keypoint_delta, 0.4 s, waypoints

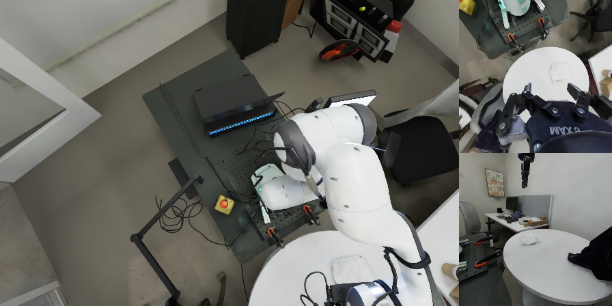R 365 836 -267, 11 99 9, 99 -11 8, 84. Camera 1279, 0 97 25, 100 0 0

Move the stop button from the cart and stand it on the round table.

R326562492511497547489505433
